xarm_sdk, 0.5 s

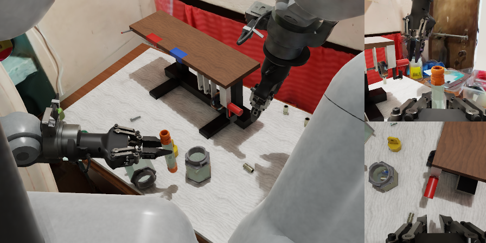R 468 -217 158, 11 23 -97, 90 -43 0, 22. L 380 -40 152, 15 -97 -21, -99 -15 1, 20. Camera -123 -199 736, 69 16 -70, 12 -99 -12
right.set_servo_cartesian([468.2, -217.0, 158.4, -180.0, -14.9, 64.7])
right.set_gripper_position(207)
left.set_servo_cartesian([380.5, -39.7, 152.5, 178.1, -77.9, -79.3])
left.set_gripper_position(189)

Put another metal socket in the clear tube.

right.set_servo_cartesian([519.2, -252.8, 127.3, -179.9, -15.0, 56.6])
right.set_gripper_position(217)
left.set_servo_cartesian([380.4, -39.8, 152.7, 178.3, -77.9, -79.5])
left.set_gripper_position(66)
